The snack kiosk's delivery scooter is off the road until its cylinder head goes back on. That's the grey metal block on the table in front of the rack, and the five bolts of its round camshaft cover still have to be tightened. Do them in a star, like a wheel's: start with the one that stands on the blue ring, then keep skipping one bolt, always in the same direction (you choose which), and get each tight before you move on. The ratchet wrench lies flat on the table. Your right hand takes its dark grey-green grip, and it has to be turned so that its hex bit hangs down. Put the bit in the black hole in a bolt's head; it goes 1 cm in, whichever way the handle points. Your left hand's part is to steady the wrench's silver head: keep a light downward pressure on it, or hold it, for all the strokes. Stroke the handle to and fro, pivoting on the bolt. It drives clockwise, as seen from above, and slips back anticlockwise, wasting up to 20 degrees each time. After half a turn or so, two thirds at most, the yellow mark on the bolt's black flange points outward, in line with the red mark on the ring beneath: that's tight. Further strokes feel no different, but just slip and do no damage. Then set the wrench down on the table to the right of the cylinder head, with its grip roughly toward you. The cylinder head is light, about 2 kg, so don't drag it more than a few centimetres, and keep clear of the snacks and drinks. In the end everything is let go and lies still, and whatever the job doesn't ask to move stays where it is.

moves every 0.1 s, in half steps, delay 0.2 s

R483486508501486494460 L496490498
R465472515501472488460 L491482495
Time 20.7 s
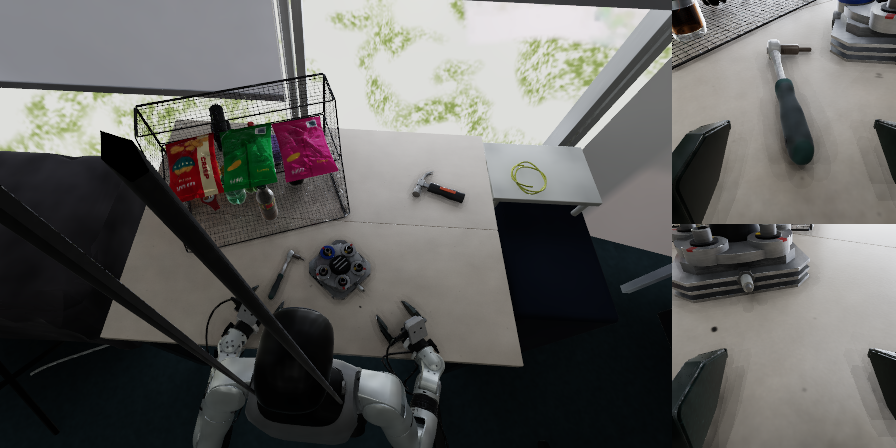C561 R546738316452522585587504548082e549714236 L462735325547525584586509449082e438715241

R434450526504450478470 L481466494500502498500
R415438532505438471490 L473454494
R401436534507432465500 L460454498499502494500
R398440530506434461500 L450458503497502494500
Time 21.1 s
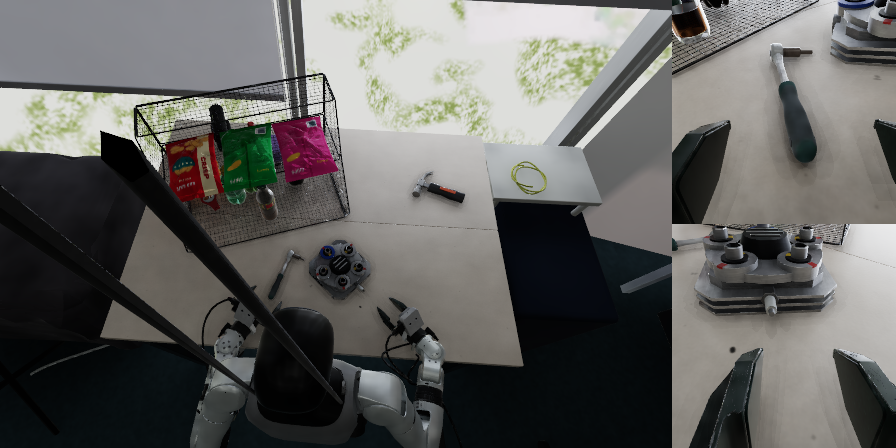C561 R539732319438525574576495565039e554713240 L460732324548526584585509449082e437714240

R394454526506438455500 L440464508497502494460
R390466524505440451500 L434466508497502494460
R388486523507444447500 L429472511497500492471
R391504520507448445500 L423474511497500494491
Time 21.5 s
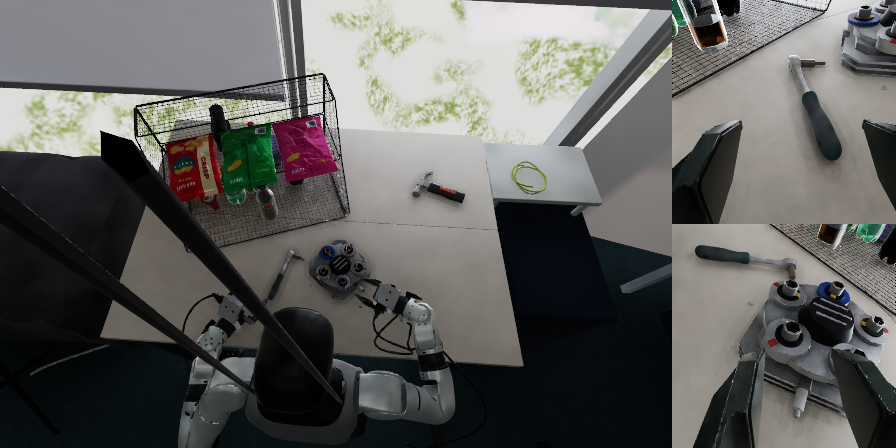C561 R520719326420538546539475588038e562709259 L452725324551526582584506446059e431711241

R395520518508452441500 L421472514499500494500
R399526520510454437500 L421472514499500494500
R409534519512458435500 L431474513499500494500
R420538522516460432500 L443478509
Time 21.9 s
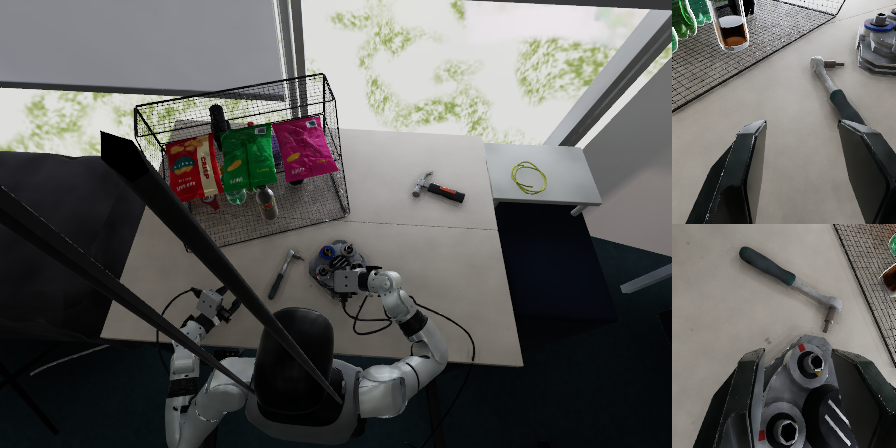C561 R498716330424561522496461592038e559702283 L440722326553526581583502445040e426708244

R430542521522462432500 L462482506
R436540524526464433500 L478486504
R444538523530466433500 L488488503
R446532523532466435500 L490490505
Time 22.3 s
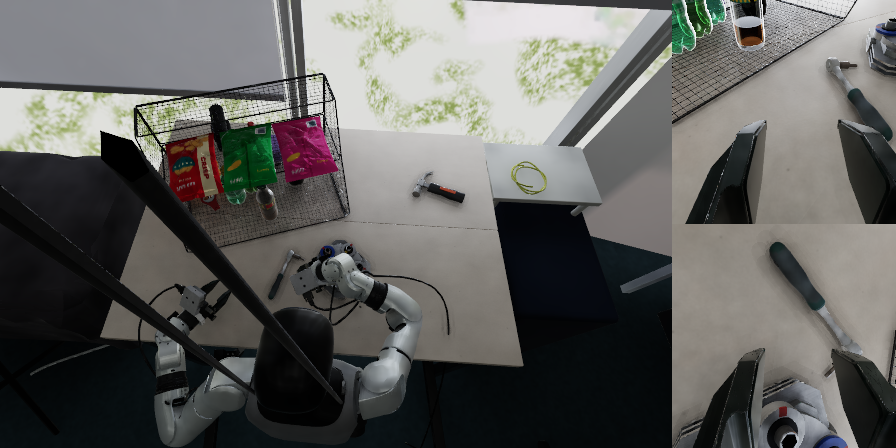C561 R483721331444582511459461582038e546694300 L433720327554526580583499444040e423707247

R456528524534468435500 L490490505
R458524522536468436500 L490490505
R468520523538470436500 L492492503
R468516519540470436500 L496496500
